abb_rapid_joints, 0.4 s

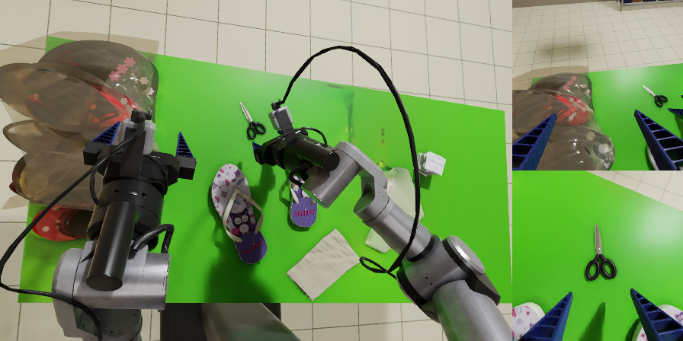R joints -46 -24 46 -78 -29 59 -64, 484 -53 60, 48 24 -85, 44 -90 -1, 76. L joints -8 10 8 -138 16 83 93, 441 228 274, 81 -12 -57, -15 -99 -1, 103. Camera 298 196 883, 12 -25 -96, -3 -97 25
T_ROB_R: MoveAbsJ [-45.7,-24.3,46.3,-77.6,-29.3,59.0,-64.1], vmax, fine, tool0;
T_ROB_R: g_MoveTo 76.4;
T_ROB_L: MoveAbsJ [-7.9,9.7,8.4,-137.5,15.7,82.6,92.8], vmax, fine, tool0;
T_ROB_L: g_MoveTo 103.4;

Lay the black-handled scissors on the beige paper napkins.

T_ROB_R: MoveAbsJ [-49.8,-17.7,46.9,-59.7,-31.0,49.7,-69.2], vmax, fine, tool0;
T_ROB_R: g_MoveTo 75.4;
